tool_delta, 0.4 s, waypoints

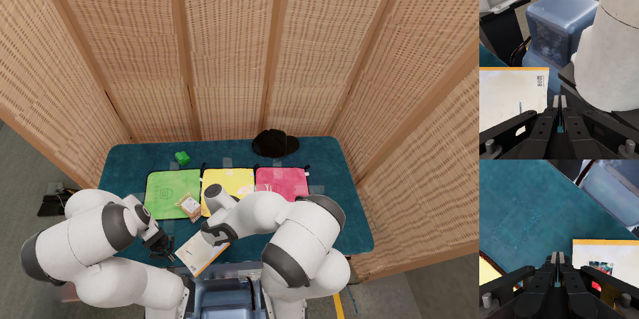R -27 1133 333, 17 97 -17, -71 1 -70, 1. L -279 1137 219, 52 67 -53, -72 0 -70, 1. Camera 1208, 1 84 54, 100 -2 0

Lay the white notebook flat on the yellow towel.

R498502503499500501499 L497500502500500500499
